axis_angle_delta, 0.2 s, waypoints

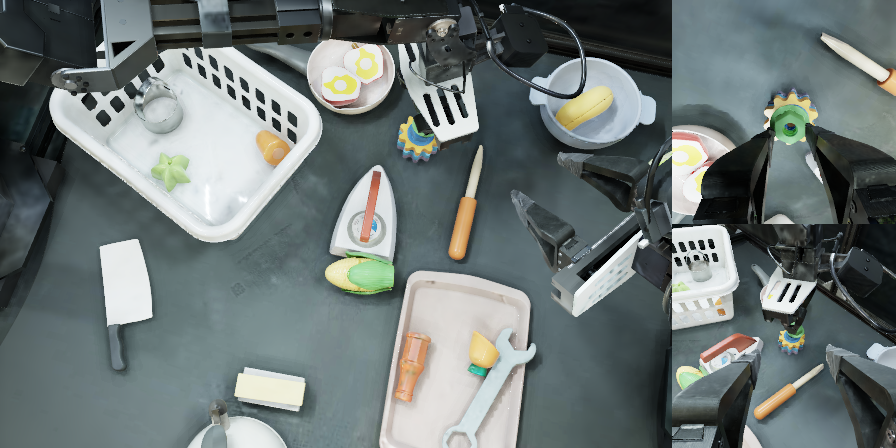R 128 -161 210, 59 72 -36, 78 -63 3, 49. L 244 -49 67, 8 -12 -99, -87 -50 0, 23. Camera -117 -24 719, 30 7 -95, 24 -97 0

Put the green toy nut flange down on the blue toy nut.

right rotation: -0.17 0.34 -0.93 0.1; gripper: 4.9
left position: -0.4 0.2 -0.4; rotation: 0.90 0.27 -0.35 0.9; gripper: 0.8
